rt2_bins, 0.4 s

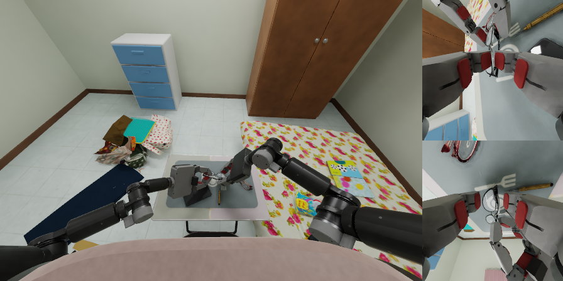R 465 -64 43, 14 40 -90, -95 30 -2, 61. L 470 6 58, 44 -64 -63, -70 19 -69, 10. Base. Camera 78 2 829, 65 -1 -76, -1 -100 0

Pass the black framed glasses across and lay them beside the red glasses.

0 128 128 128 128 128 128 115 128 128 128 128 128 128 232 128 128 128
